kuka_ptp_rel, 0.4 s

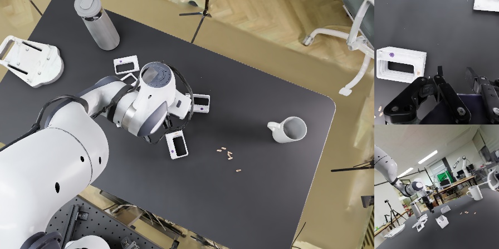R joints 5 21 -4 -125 6 142 34, 543 12 94, -6 2 -100, 63 78 -2, 43. Camera 400 -163 964, 18 9 -98, 47 -88 0

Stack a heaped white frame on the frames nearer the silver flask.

PTP_REL {A1 1.65, A2 4.85, A3 3.13, A4 8.75, A5 0.13, A6 -6.67, A7 -1.24}
GRIP(43.5)
